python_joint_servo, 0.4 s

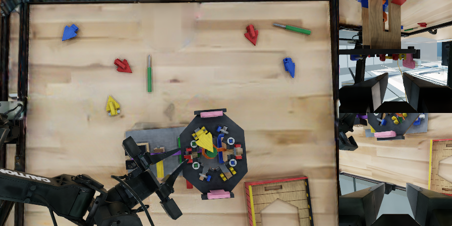R joints 45 102 111 -84 20 -50, -216 -153 273, 5 41 -91, 4 -91 -41, 33. L joints -24 103 59 16 -55 -22, -55 -4 197, 54 -80 -26, 83 55 1, 25. Camera 3 -4 870, 5 3 -100, 0 -100 -3
right.servo_j([0.778, 1.783, 1.945, -1.459, 0.342, -0.865])
right.gripper.move(0.033)
left.servo_j([-0.427, 1.795, 1.030, 0.285, -0.967, -0.384])
left.gripper.move(0.025)

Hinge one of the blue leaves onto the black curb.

right.servo_j([0.729, 1.767, 1.902, -1.463, 0.357, -0.930])
